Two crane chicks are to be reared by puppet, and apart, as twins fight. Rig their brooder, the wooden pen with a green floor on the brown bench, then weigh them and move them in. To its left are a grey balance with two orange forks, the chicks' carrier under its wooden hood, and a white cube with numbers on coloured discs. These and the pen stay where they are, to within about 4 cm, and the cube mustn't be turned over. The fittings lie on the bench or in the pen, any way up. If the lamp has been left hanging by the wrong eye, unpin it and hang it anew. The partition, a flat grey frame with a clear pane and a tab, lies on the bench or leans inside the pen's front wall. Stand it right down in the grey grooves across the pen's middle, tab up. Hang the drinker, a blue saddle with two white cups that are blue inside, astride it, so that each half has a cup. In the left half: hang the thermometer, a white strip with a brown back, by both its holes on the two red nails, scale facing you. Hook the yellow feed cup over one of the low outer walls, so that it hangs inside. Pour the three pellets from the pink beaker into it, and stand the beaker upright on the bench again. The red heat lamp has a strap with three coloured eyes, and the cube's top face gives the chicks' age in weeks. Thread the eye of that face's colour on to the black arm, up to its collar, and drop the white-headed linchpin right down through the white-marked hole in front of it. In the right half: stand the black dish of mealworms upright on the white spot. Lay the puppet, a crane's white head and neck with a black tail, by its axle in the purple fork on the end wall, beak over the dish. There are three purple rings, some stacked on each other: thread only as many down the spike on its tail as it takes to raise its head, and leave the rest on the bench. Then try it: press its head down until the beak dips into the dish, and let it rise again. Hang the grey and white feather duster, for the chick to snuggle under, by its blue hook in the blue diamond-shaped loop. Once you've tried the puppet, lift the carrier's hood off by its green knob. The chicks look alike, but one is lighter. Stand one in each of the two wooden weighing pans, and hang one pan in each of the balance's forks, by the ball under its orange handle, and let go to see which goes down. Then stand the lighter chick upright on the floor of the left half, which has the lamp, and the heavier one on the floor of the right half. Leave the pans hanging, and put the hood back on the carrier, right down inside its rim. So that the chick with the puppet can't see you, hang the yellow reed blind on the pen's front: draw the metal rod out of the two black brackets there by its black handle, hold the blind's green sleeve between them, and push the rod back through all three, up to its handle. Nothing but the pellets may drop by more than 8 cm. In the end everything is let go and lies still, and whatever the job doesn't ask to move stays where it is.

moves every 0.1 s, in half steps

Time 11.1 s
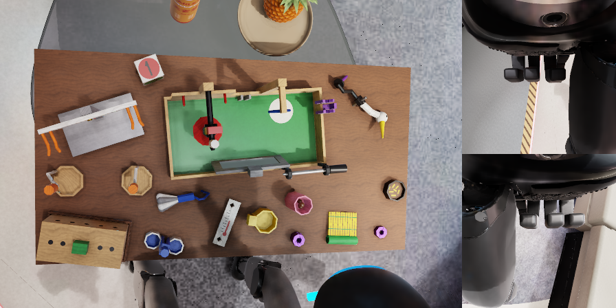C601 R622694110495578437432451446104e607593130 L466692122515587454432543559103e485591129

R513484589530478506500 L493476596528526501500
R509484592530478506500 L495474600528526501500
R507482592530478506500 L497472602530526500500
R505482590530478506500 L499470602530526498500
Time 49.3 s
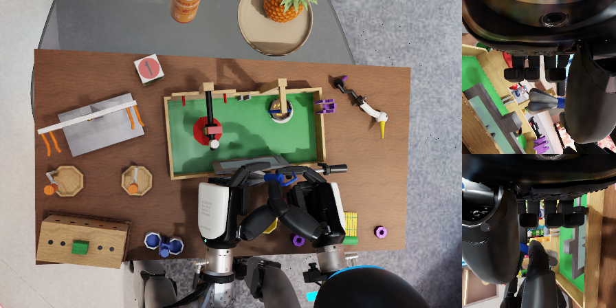C601 R552668229421516559440462430013e615643153 L551670229580519558447474581033e494646150

L504502498
hold
hold
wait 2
L480494491
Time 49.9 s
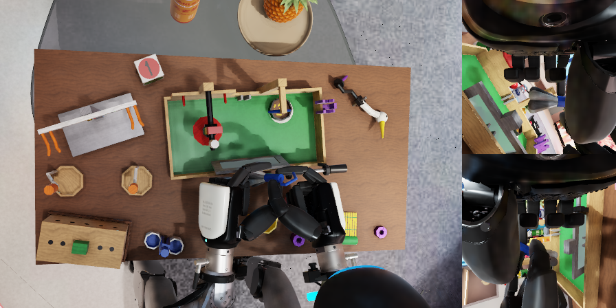C601 R552668229421516559440462430013e615643153 L551670229580519557448475582033e493646150

L459488484
L445478485
L443474487
R499484524501498488492 L455478486510508507500
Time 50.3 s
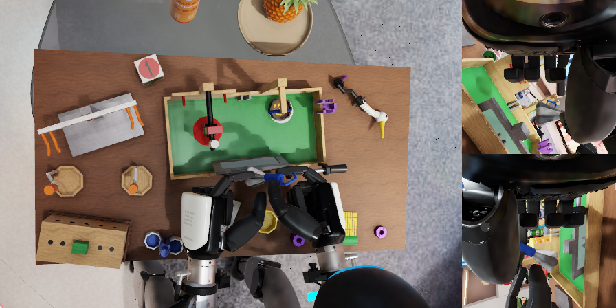C601 R552668229421517559440463429013e615643154 L542668225580521556449475582033e487641147

R497466550501496476492 L467488484515516519500
R496468544501496480492 L479494489515514517500
R498498542495496474492 L481496489517516521500
R501526550490498466492 L477500487517520527500
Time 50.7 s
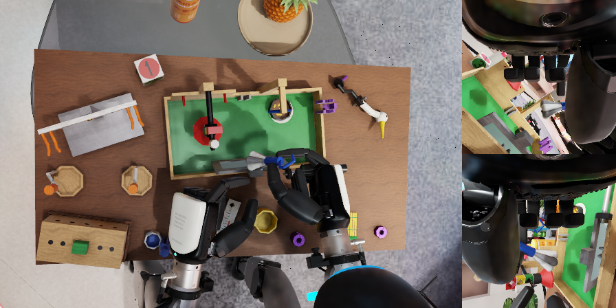C601 R550664238422527556438471427013e615644163 L539667222583525549462463584033e481637148

R501548552488498467492 L473498487522524533500
R502572540485498471492 L475494489522526533500
R504582530485498479492 L476494495524526533500
R503572526489498483492 L476492499524526531500
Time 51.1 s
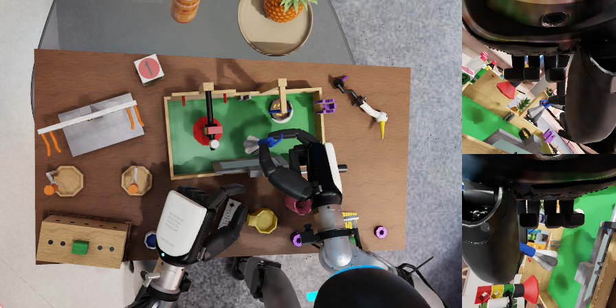C601 R549674245425542551436475427013e612648172 L536667219585536538485447584033e475632152

R503560524495498486492 L478492501524526531500
R503550526497498488492 L478490505526524531500
R503544526499498490492 L479488511528524531500
R501540526500500492492 L479488513528526531500
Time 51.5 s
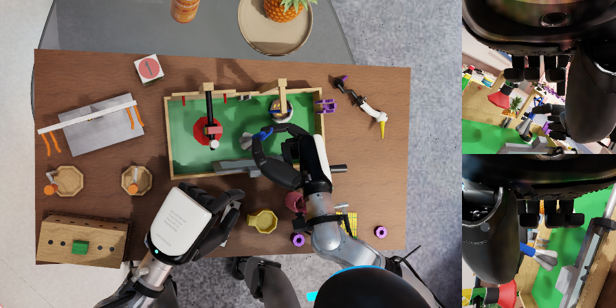C601 R548684248427549548436476427013e609650174 L534666217583547528510436576033e470627157

R512528531502500494492 L479488515528526531500
R520518539 L479488519527526529500
R520504531 L477488521527524529500
R515494521 L477490523527524529500
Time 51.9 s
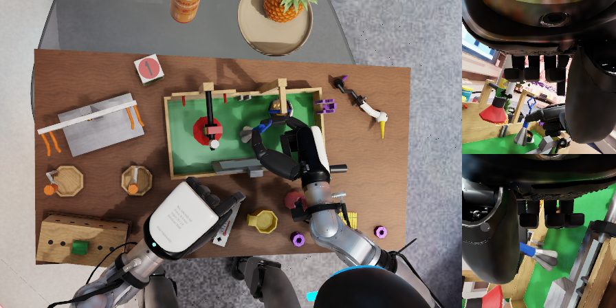C601 R550689251428551546436476427013e607651176 L533666217579558520535430562033e467623163

R509488514 L477490523527524529492
R509486516 L477490525527524529492
R509488514 L473490527527524529500
R509488514 L473490527527524529500
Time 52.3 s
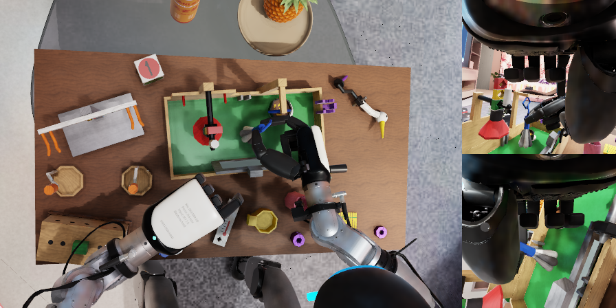C601 R550689251427551547436476427013e608651176 L531666218571569515558431544032e466619169

R509488514 L473494527527524529500
R506492510 L473494527527524529500
R504496506 L471496529527524529500
L471498527527524529500
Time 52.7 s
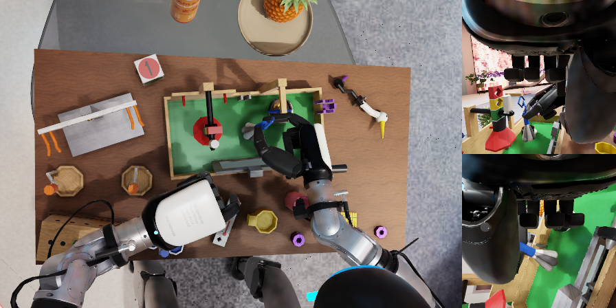C601 R551688253428550548436477427013e608650176 L528668218560579512575438523032e465615174

L469500528527524529500
L469502526528524531500
L469504524525522529500
L471502521523520525500
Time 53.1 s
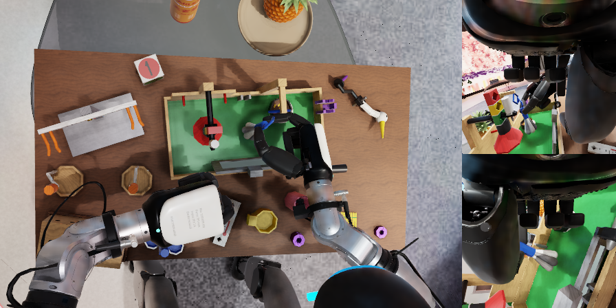C601 R551688253428550548436478427013e608650176 L523671218548587513588452501032e465613178

L477498521519516517500
L481496523515512513500
L481496523515508513500
L479496523515508513500
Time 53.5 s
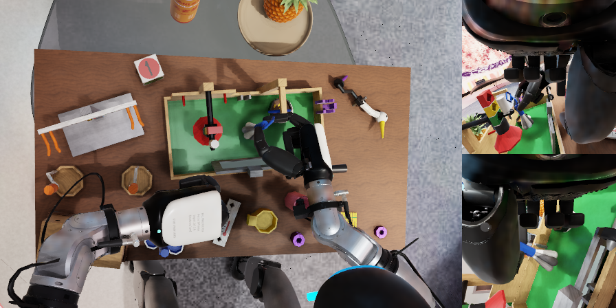C601 R551688253428550548436478427013e608650176 L521674217541590514591460489032e466612179

L481494525515508513500
L483492529514506509500
L487488525510502505500
L491486524508498502500
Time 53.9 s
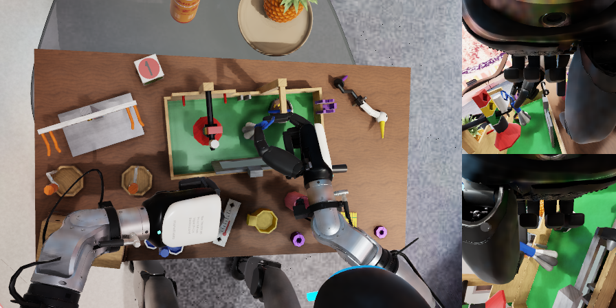C601 R551688253428550548436478427013e608650176 L519675217536592515593466483032e466611180

L495482528508496500500
L495482528508496498500
L495482528508496498500
L495482528508496498500
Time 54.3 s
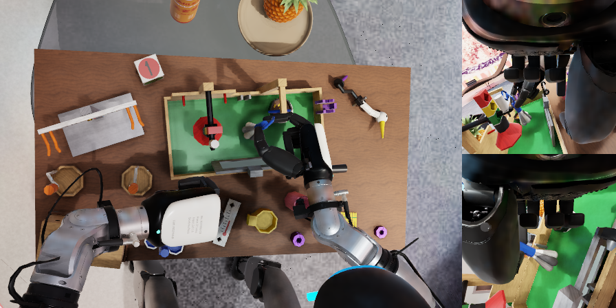C601 R551688253428550548436478427013e608650176 L518675218536592515593467482032e466611180

L497484524506496500500
L501488516
L502492510
L500496506
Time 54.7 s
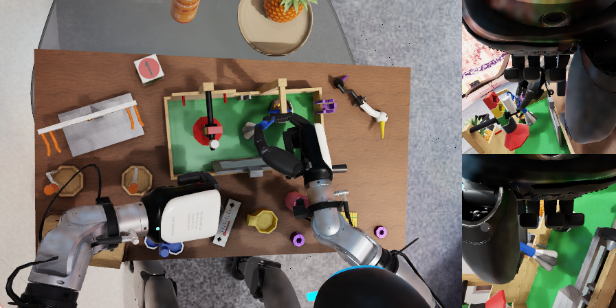C601 R551688253428550548436478427013e608650176 L518673220536592518593467483032e466610181

hold
hold
hold
R506500508
R513500515500496498492
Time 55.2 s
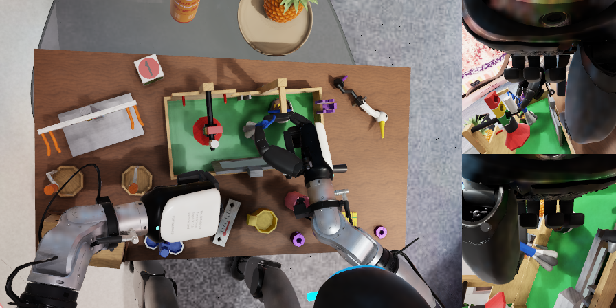C601 R551688254428550548436478427013e608650177 L518673221536592518593467483032e466610181

R517500519
R517502519500496498492
R511502511
R508504510
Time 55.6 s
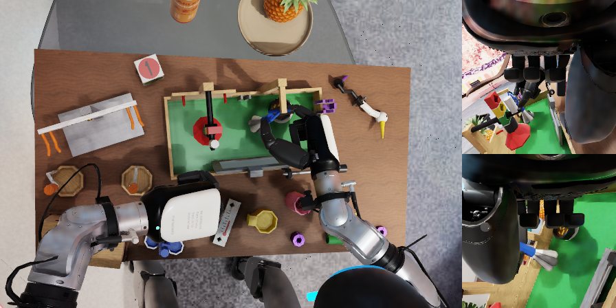C601 R554688256428551546437479425013e609649178 L518673221536592518593467483032e466610181

R508506510500498500492
R511506511
R506508508
R502512504
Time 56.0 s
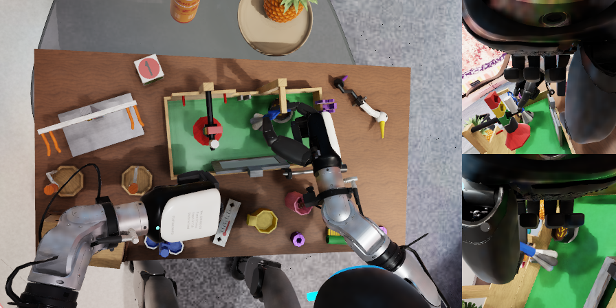C601 R555690258428551546437479425013e609649179 L518673221536592518593467483032e466610181

R500514502
R496512498
R494510496
R494506494
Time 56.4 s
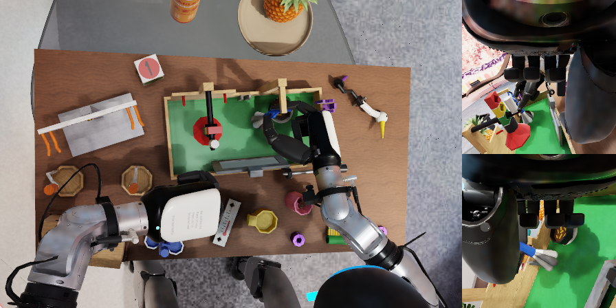C601 R556691258428551547437480425013e608649179 L518673221536592518593467483032e466610181

R494504494
R494504494
R494504494
R496504496
R498502496
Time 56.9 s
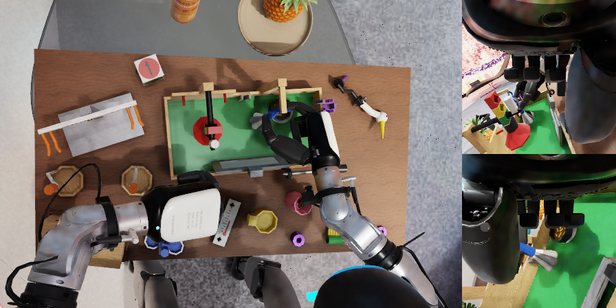C601 R555691258428551546437479425013e608649178 L518673221536592518593467483032e466610181

hold
hold
hold
R500502500500500500526 L510496509512512497500
R500502500500500500526 L523492521522524497500
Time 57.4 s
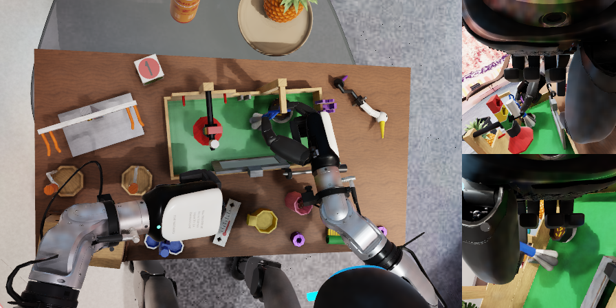C601 R555691258427551546438479425020e608649178 L520671222538590521591466478032e466611181

R500502500500500500513 L527498521528532499500
R502500500500500500505 L525506513528534501500
R520506499 L522510507528534503500
R540510500 L522512503530536502500
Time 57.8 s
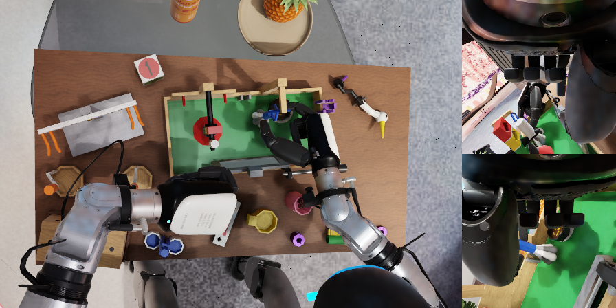C601 R556693257427551545438478424025e609649178 L525671226544585528584471455032e468615185

R554510503 L522516497530536502500
R558506507 L524516493532536500500
R552484505505502490500 L523520487532536500500e505500512
R548462504507502480500 L525520481532538500500e505488516
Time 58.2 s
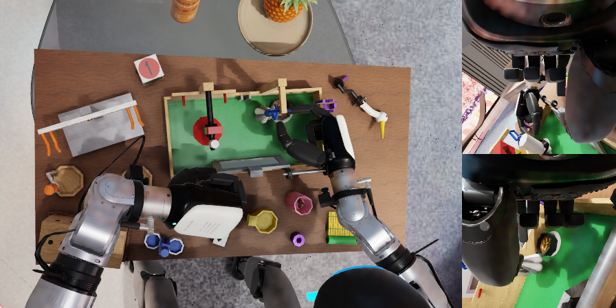C601 R566693256429554546437482424026e613646175 L529673226551579535573482434032e469617187

R546446500508504470500 L525524473532538500500
R548442498506504466500 L524532465530538500500
R554446495508506460500 L522536463530536500509
R558450495508506458500 L518542459530536502509
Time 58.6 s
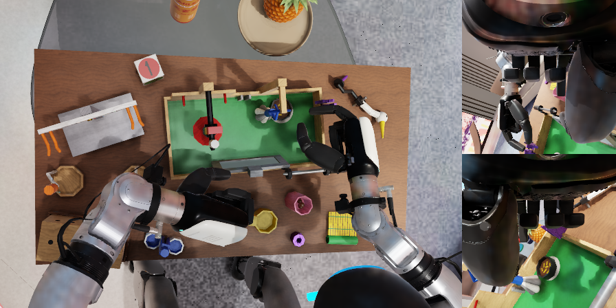C601 R574685255443567549435500424026e619637176 L535675224559570539556499417032e472613193

R558458495510506457500 L514550455528534503505
R562462497510506455500 L508556454524534503505
R564470497510506455500 L502560460522530503500
R566476497512506453500 L501556472524530503500
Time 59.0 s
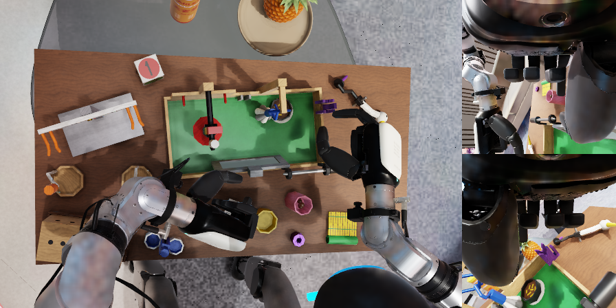C601 R584680253463577552436520426026e622631176 L539682221568562540538516409032e479610203

R566482499512508453500 L504546498526528503500
R566482501514506451500 L507536518528528501500
R568490497511506449500 L520534531524520499500
R568490497511506449500 L530532537518514499500
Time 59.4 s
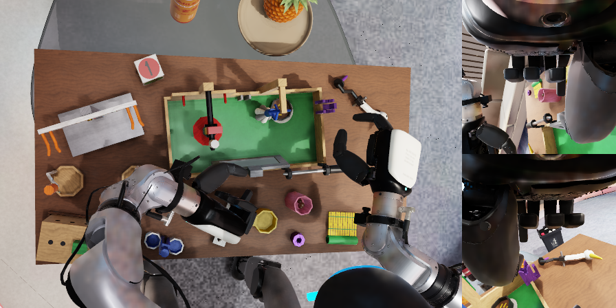C601 R594678252486581557442540429026e622630176 L543688224574555538526529408032e487616209

R568490497511508449500 L523520523508508500500
R568490497509508449500 L509506514504504500500
R564490497510506453500 Le514500509
R558488497508506458500 L502504492e514498509
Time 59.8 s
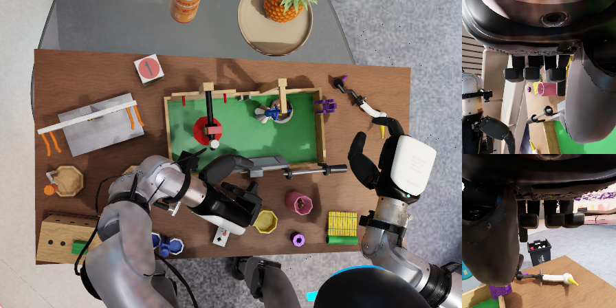C601 R603678250508579561453557432026e621631177 L545689228575553539526531408032e490619210

R548488500508504466500 L498508490
R536490500505504476500 L494508490
R532488500505504480500 L498504494
R532488500505504480500 L500504494
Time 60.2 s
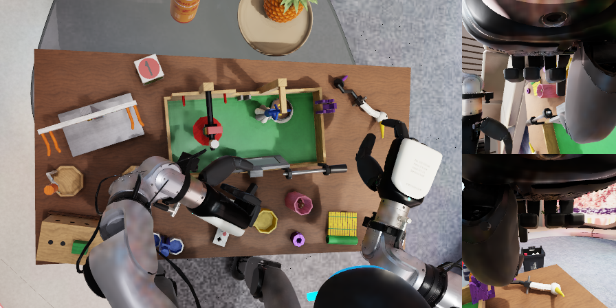C601 R607677250518577562460563433026e621632177 L545690227575554538525531408033e491619210

R530486502505504480500 L500502496
R530488502503504480500
R530488500503504480500
R530488500505504480500
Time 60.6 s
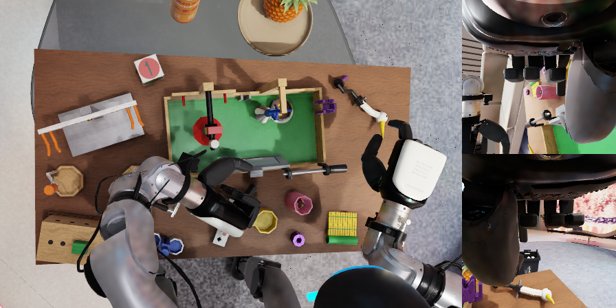C601 R610677249525575562465567434026e621632177 L545690226575555538524531408033e491619210

R526488503505504484500
R520490503503502488500
R514490503504502492500
R512490503504502494500
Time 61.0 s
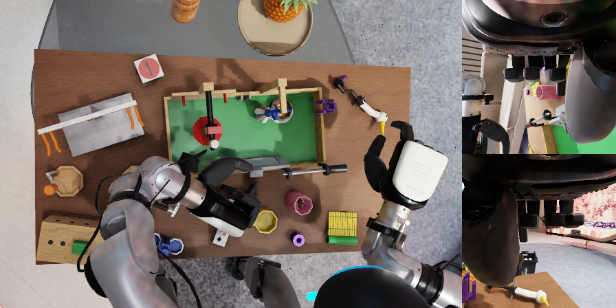C601 R612677249528574562467568434026e621633177 L545690226575554538524531408033e491619211

R512490505504502494500
R512490505504502494500
R510490505
R506496502
